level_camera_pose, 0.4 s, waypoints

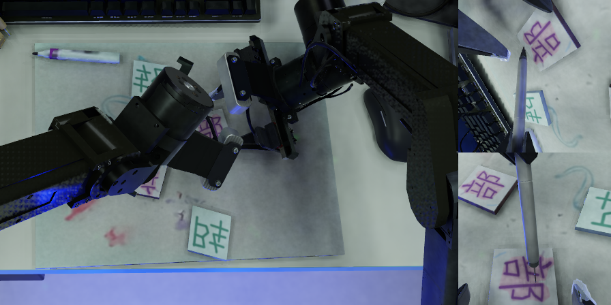R 73 838 379, -74 64 -19, -24 1 97, 71. L -3 783 361, 18 77 61, -39 63 -67, 8. Camera 874, 9 93 37, 100 -9 0
R518709345426564481476501597071 L499696340518577561461563433008

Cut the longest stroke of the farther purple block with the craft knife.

R519709345425562478473502596071 L500696341515577562463563432000
